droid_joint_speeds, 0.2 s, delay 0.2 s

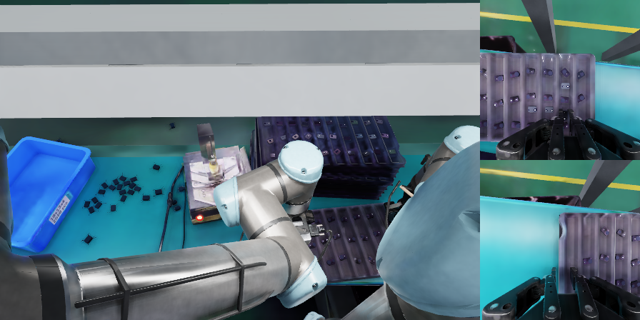R joints 51 -84 131 -137 -90 -45, 403 -467 42, 0 0 -100, -10 99 0, 29. L joints 26 -64 104 -130 -90 -70, 376 -167 37, 0 -1 -100, -11 99 -1, 12. Camera 74 -57 758, 59 -1 -81, -1 -100 0

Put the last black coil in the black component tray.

[0.00, 0.00, 0.00, 0.00, 0.00, 0.00, 0.67, 0.00, 0.00, 0.00, 0.00, 0.00, 0.00, 1.00]
